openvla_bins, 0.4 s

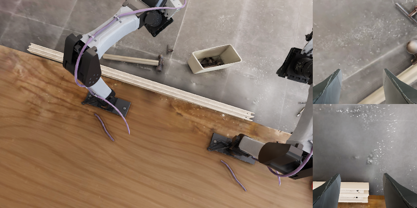R 480 -119 732, 16 -33 93, 96 28 -6, 42. L -5 -332 852, 31 -25 92, 59 81 2, 41. Camera 920, 0 -21 -98

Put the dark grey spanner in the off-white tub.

128 128 128 128 128 128 123 96 116 140 124 127 110 123
